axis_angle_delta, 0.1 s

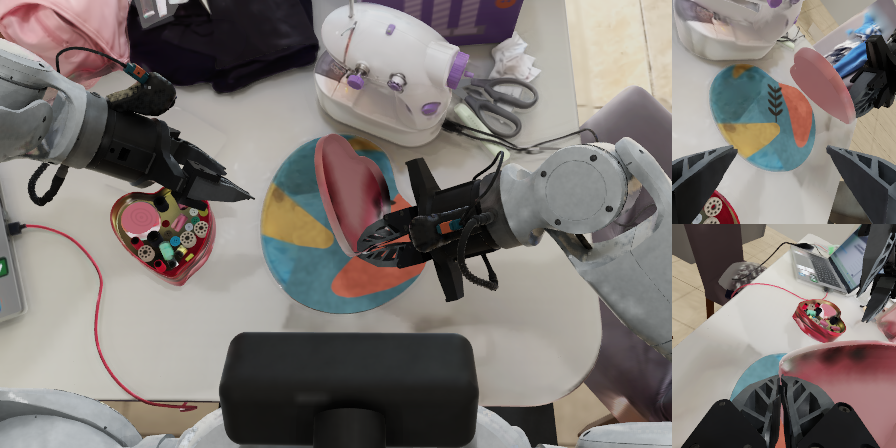R 281 -5 111, -4 82 -57, 90 28 34, 2. L 346 151 143, 1 -72 -69, -68 -51 53, 78. Camera -7 -17 886, 38 6 -92, 3 -100 -5

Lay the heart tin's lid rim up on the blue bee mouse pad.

right position: 0.0 0.4 -0.8; rotation: -0.97 -0.18 0.16 9.1; gripper: 0.0
left position: -0.6 2.5 -1.2; rotation: 1.00 0.00 0.00 9.0; gripper: 7.9
